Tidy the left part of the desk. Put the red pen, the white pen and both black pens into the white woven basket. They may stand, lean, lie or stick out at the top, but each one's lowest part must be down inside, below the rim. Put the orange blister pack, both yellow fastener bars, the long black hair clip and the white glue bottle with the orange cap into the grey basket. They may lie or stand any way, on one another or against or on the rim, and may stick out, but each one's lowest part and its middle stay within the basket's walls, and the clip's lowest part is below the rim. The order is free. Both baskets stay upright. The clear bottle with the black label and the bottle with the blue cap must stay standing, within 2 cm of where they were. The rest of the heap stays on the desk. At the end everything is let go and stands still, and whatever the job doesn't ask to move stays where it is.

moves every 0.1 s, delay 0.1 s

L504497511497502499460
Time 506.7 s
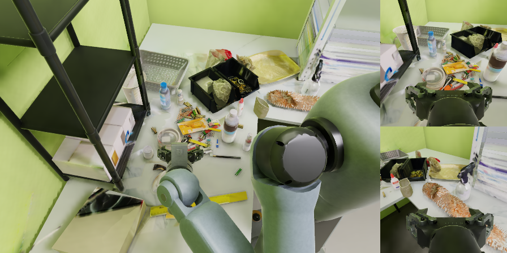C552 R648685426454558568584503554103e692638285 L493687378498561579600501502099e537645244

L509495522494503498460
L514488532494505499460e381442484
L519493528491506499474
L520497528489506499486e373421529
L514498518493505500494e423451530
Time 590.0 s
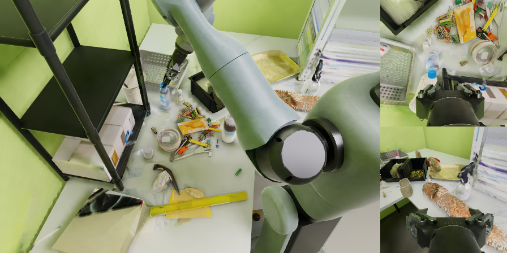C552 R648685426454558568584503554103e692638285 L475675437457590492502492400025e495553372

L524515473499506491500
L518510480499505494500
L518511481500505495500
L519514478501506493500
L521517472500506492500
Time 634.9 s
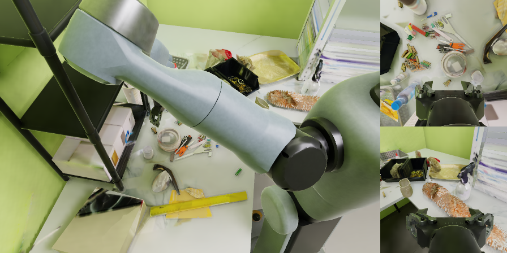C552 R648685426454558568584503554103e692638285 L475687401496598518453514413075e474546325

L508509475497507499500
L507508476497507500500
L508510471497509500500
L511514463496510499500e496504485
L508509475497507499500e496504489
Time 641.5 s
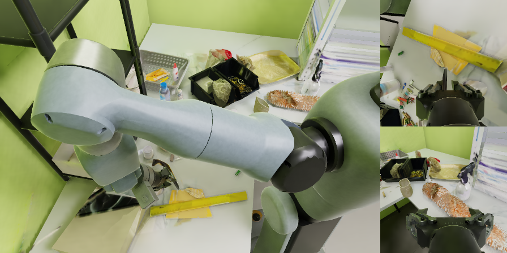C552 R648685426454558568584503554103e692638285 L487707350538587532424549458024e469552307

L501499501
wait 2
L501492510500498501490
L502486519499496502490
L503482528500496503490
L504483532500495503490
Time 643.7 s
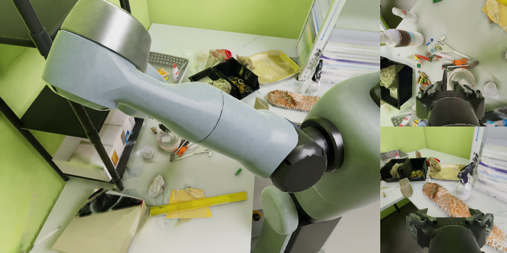C552 R648685426454558568584503554103e692638285 L490686398515591538433537436024e474545315

L499492528499495503490
L500488537500495504490
L500494522500497503490
L499494522500497503490e500502513
L499493528499495503490e502502520
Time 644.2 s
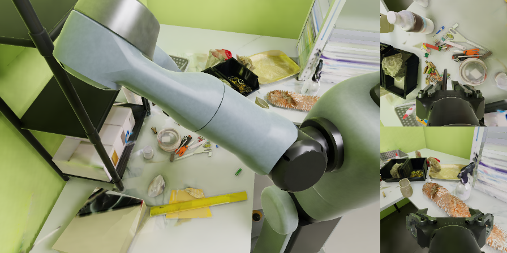C552 R648685426454558568584503554103e692638285 L490683410507593537438533429024e475544324

L500489537500494504490
L499494523500496503490
L499495523500497502490
L498494529499495503490
L498490538500494504490
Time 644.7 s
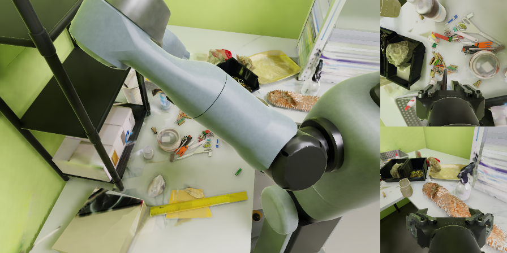C552 R648685426454558568584503554103e692638285 L490679425500593537443530424024e477544334

L498495523500496502490e503503516
L496497523499497502490e502506516
L496496530499495503490
L496492540500494504490
L497495524500496502490
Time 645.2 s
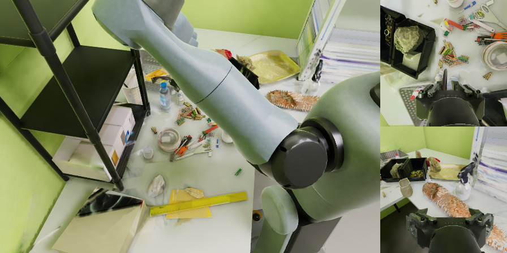C552 R648685426454558568584503554103e692638285 L489676440492593535448526418024e482545347

L494499524501496501490
L493500530500494502490
L493498538500494503490
L495498526500496501490e504509517
L491502524500496500490e500514515
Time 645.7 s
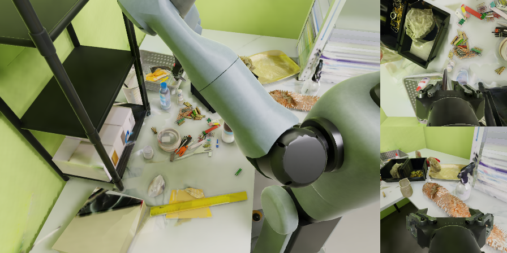C552 R648685426454558568584503554103e692638285 L487675453487593534454525415024e487548358

L489507529500494500490
L488507535501494501490
L492503523501496501490
L488507521500496499490
L485513525500496498490
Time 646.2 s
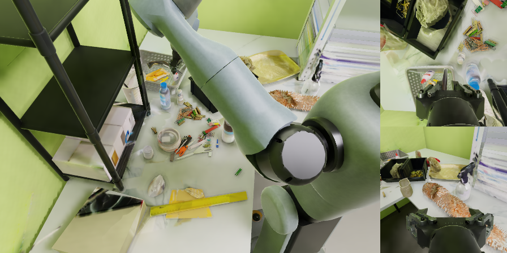C552 R648685426454558568584503554103e692638285 L483678465485593532462525411024e489555367

L482516530501495499490
L488509519501496499490
L488511518501497498490
L484517521501497497490
L480522523501496498490
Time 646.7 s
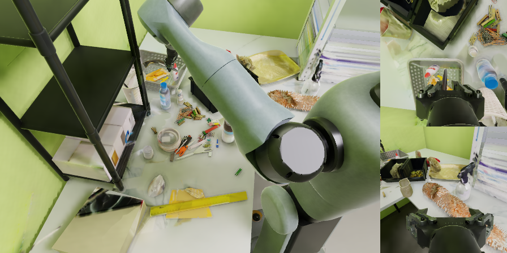C552 R648685426454558568584503554103e692638285 L476686476487594533468527409024e490566375

L486513515501497499490
L487513515501497498490
L484519518501497497490
L481524517501496497490
L485516512501497498490e500528507
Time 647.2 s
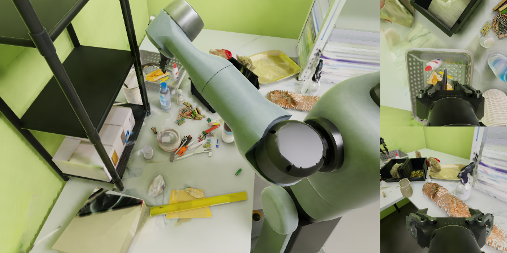C552 R648685426454558568584503554103e692638285 L469697484490594533475530408024e491579381

L490513509
L493513507501499499490
L494515504
L496512505
L497509505500499499490
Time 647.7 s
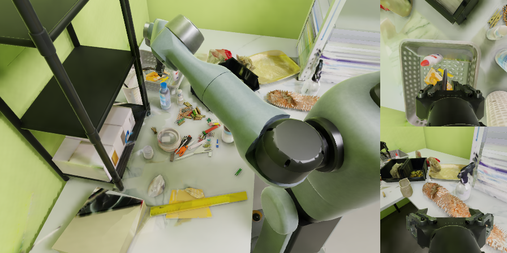C552 R648685426454558568584503554103e692638285 L465703487491594534476531408024e492589384

L497508504
L496506503
L498506502
L498506502501499499490
L499506502
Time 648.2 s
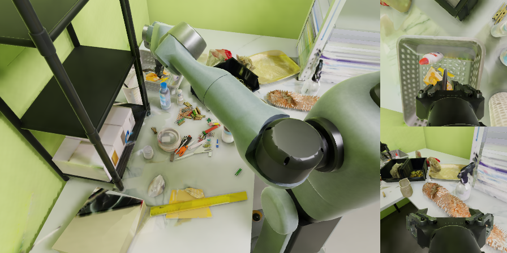C552 R648685426454558568584503554103e692638285 L464706488491594534478531408024e494594385

L499505502
L499502501
L501501501
hold
hold
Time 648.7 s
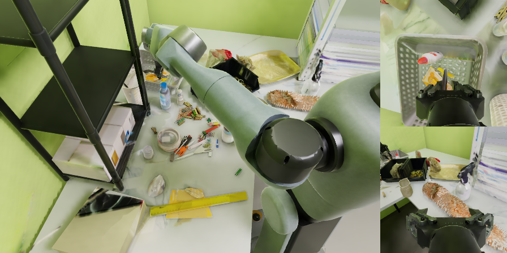C552 R648685426454558568584503554103e692638285 L463707489491594534478532408024e494596385

hold
L501500500500500500514
L501499500500500500512
L501499500500500500510
hold
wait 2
